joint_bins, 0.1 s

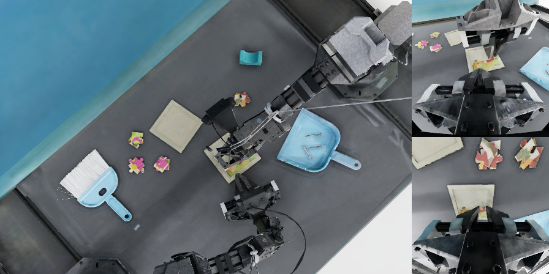R joints -6 23 17 1 51 87, 39 -71 17, 0 -1 -100, -7 -100 1, 16. L joints -24 44 2 67 73 -134, -11 -14 16, 84 -28 -47, -32 -95 0, 0. Camera -37 123 1396, 12 -10 -99, -67 -74 0

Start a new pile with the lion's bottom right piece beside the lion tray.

128 128 128 128 128 128 59 128 128 128 128 128 128 0
